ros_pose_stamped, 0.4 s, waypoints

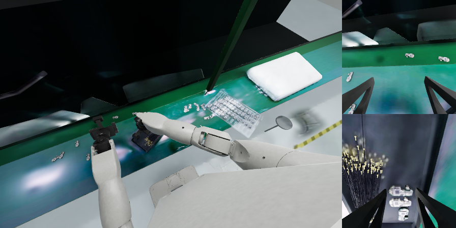R 527 50 20, 0 1 -100, 87 48 1, 52. L 600 273 170, 80 7 -60, -1 -99 -14, 89. Base. Head -25 62. Camera 183 33 875, 41 -21 -89, -43 -90 2
right_pose: {position: {x: 0.5268, y: 0.0504, z: 0.0204}, orientation: {x: -0.508, y: -0.862, z: -0.005, w: 0.002}}
right_gripper: {position: 0.0522}
left_pose: {position: {x: 0.5997, y: 0.2728, z: 0.1696}, orientation: {x: -0.894, y: 0.036, z: -0.442, w: 0.058}}
left_gripper: {position: 0.0894}
base: {forward: 0.0000, left: 0.0000, turn_left: 0.000}
head: {pan: -0.437, tilt: 1.075}

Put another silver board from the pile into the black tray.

right_pose: {position: {x: 0.5347, y: 0.0184, z: 0.0550}, orientation: {x: -0.488, y: -0.873, z: -0.011, w: 0.000}}
right_gripper: {position: 0.0521}
left_pose: {position: {x: 0.5997, y: 0.2728, z: 0.1696}, orientation: {x: -0.894, y: 0.036, z: -0.443, w: 0.058}}
head: {pan: -0.437, tilt: 1.073}
